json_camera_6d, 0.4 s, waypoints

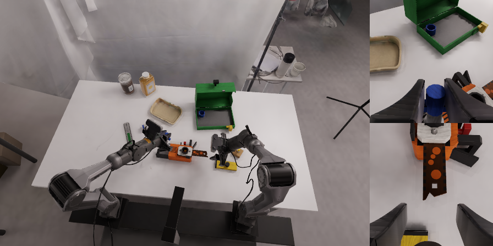R 140 147 1037, -54 36 76, 14 -85 50, 53. L -86 53 983, 53 -27 80, 79 50 -36, 19. Camera 1059, 1 -51 -86
{"right": {"position": [0.140, 0.147, 1.037], "rotation": [-0.833, -0.374, -0.408, 0.136, -0.853, 0.504], "gripper": 0.053}, "left": {"position": [-0.086, 0.053, 0.983], "rotation": [0.303, -0.823, -0.481, 0.791, 0.499, -0.355], "gripper": 0.019}}

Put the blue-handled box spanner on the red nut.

{"right": {"position": [0.140, 0.147, 1.037], "rotation": [-0.833, -0.373, -0.409, 0.134, -0.853, 0.505], "gripper": 0.052}, "left": {"position": [-0.032, 0.058, 0.945], "rotation": [0.120, -0.698, -0.706, 0.781, 0.506, -0.367], "gripper": 0.000}}
